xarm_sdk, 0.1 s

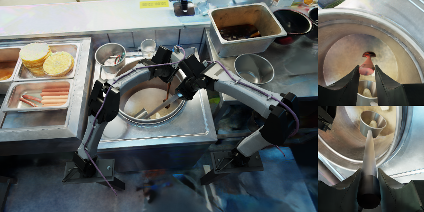R 273 -85 433, 41 22 -89, -59 -68 -44, 25. L 433 -65 349, 43 -53 -73, -80 -60 -3, 24. Camera -171 20 1152, 48 -2 -88, -6 -100 -2
right.set_servo_cartesian([272.8, -84.9, 432.5, -153.5, -8.2, -44.9])
right.set_gripper_position(247)
left.set_servo_cartesian([432.8, -64.9, 349.5, -177.7, -43.3, -54.4])
left.set_gripper_position(232)

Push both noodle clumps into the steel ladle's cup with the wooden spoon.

right.set_servo_cartesian([277.4, -93.4, 435.3, -153.0, -10.0, -43.5])
right.set_gripper_position(0)
left.set_servo_cartesian([425.7, -70.9, 339.4, -179.2, -42.5, -54.8])
left.set_gripper_position(0)
